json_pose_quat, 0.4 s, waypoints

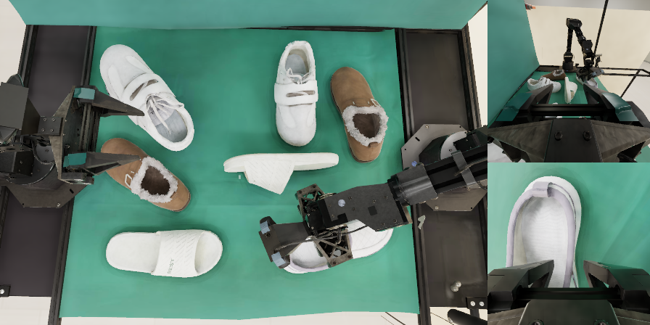R -146 -151 69, -12 -11 -99, 91 37 -15, 37. L 0 186 275, -1 -100 -6, -100 1 4, 69. Camera -149 10 767, 21 0 -98, 1 -100 0
{"right": {"position": [-0.146, -0.151, 0.069], "rotation": [0.018, -0.553, -0.829, 0.080], "gripper": 0.037}, "left": {"position": [0.000, 0.186, 0.275], "rotation": [0.497, 0.522, -0.506, 0.473], "gripper": 0.069}}

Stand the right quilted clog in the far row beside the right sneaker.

{"right": {"position": [-0.146, -0.154, 0.065], "rotation": [0.015, -0.550, -0.831, 0.083], "gripper": 0.033}}
